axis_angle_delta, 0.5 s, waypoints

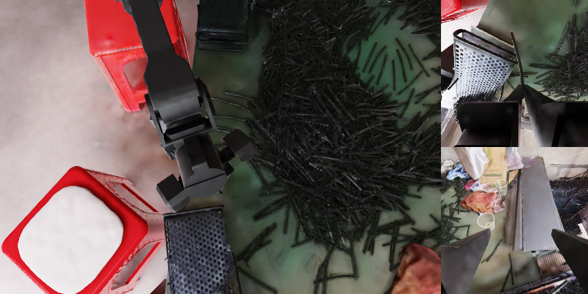R 352 -335 267, 75 -2 -66, -1 -100 1, 86. L 142 64 184, 28 -36 -89, 74 67 -4, 2. Camera 153 -1 747, -2 26 -97, 100 9 0

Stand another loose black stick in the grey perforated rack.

right position: 0.0 0.0 0.0
left position: -1.8 -4.6 5.7; rotation: -0.41 -0.75 -0.52 30.8; gripper: 0.0
